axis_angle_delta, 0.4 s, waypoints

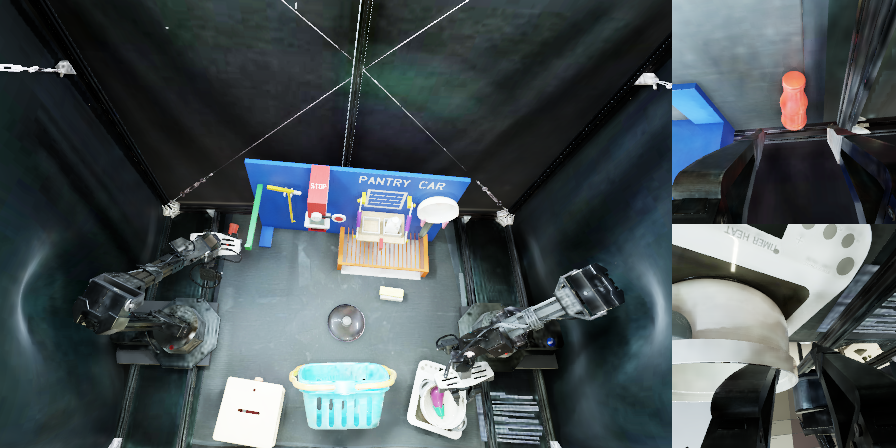R -181 -335 78, -48 -16 -86, 21 -98 6, 21. L 298 372 67, 49 -6 -87, 12 99 0, 48. Camera -231 66 1244, 45 -4 -89, 1 -100 5

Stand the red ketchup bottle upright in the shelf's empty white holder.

right position: 2.4 0.6 4.3; rotation: 0.62 -0.06 0.78 0.2; gripper: 2.2
left position: 2.7 -0.4 -3.9; rotation: -0.26 -0.97 0.00 2.3; gripper: 5.0
